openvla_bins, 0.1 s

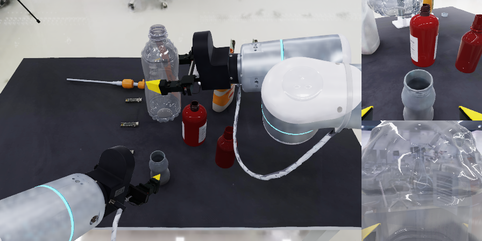R -53 -103 635, -96 2 28, 18 -73 65, 73. L -91 123 662, 41 -11 91, 86 37 -35, 77. Camera 689, -2 -67 -75

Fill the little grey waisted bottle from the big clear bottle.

128 128 128 128 128 128 95 129 128 131 128 128 128 234
